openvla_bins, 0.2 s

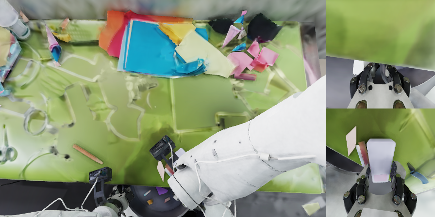R 80 190 696, 3 17 98, 73 -67 10, 59. L -128 284 776, 17 -13 98, 91 -36 -21, 8. Camera 752, -4 -29 -96

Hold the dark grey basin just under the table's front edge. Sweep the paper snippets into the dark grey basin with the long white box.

126 128 128 128 126 123 43 128 128 128 128 128 128 0
